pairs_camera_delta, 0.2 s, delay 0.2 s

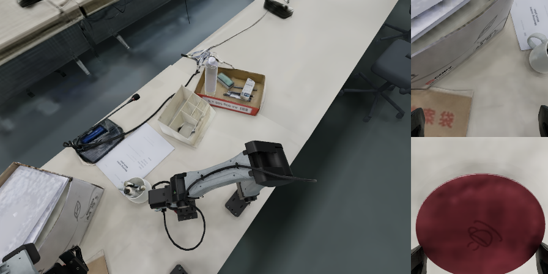R -72 251 736, -3 45 89, -17 -88 44, 89. L -349 301 445, -37 -6 93, 78 -55 28, 92. Camera 830, 1 -44 -90

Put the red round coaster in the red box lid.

R: position x=+18 y=-37 z=+7 rotation rx=+0.8 ry=+1.9 rz=+6.2 grip=-40 | L: rotation rx=+0.1 ry=+0.0 rz=+0.1 grip=+1
